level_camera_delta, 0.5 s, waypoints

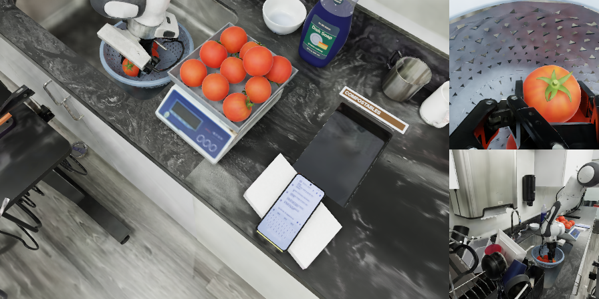R -229 786 618, -34 94 -3, -80 -27 53, 58. Camera 672, 5 91 41, 100 -6 0

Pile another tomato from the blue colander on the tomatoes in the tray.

R519450496500500500460
